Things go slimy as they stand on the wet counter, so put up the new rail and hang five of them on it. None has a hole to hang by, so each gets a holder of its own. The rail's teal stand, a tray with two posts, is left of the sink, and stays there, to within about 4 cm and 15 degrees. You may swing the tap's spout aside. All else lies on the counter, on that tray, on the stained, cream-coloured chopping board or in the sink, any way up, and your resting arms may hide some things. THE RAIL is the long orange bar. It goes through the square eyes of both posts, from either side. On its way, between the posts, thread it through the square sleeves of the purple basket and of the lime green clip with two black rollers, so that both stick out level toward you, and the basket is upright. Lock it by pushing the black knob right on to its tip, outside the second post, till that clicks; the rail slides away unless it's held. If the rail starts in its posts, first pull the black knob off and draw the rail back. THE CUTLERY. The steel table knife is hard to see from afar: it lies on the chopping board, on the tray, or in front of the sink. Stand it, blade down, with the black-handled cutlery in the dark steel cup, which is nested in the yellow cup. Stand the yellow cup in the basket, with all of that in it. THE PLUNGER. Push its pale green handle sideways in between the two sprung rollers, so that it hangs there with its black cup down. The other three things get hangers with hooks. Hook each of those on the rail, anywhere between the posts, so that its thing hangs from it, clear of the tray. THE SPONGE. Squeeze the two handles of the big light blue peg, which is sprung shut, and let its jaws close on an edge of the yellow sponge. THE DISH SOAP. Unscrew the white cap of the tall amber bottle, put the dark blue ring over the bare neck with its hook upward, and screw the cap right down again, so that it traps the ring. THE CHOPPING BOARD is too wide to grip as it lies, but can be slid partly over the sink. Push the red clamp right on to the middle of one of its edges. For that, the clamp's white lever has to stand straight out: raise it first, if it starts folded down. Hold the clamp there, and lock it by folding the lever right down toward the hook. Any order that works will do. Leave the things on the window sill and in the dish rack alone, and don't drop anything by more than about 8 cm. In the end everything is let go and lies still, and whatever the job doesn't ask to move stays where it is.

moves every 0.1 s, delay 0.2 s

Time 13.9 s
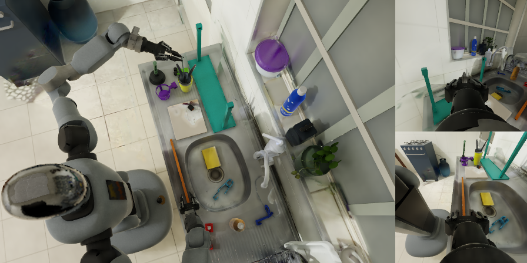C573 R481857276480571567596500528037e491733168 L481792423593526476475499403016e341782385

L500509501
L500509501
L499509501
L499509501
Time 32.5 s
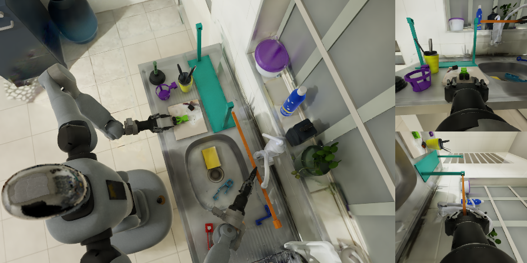C573 R557789296545500590500400500012e490731167 L465859370594524523524500403060e343773390

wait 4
R499500503
R498500506
R498500507
R497501507
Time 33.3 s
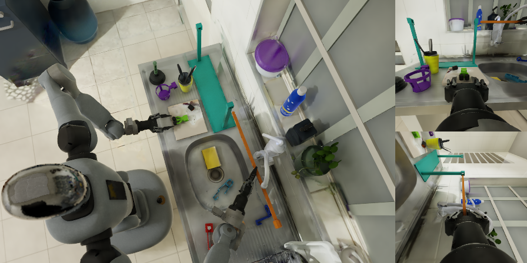C573 R557789297545500589500400500012e490731167 L465858370594524523524500403060e343772390

R498501507
R497500506
R497500507
R497500507
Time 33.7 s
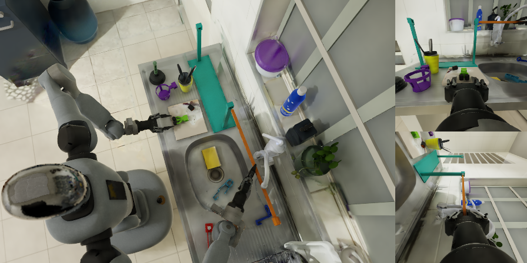C573 R556789299545500589500400500012e491731169 L465858370594524523524500403060e343772390

R497500507
R498500506
R497500507
R497500507
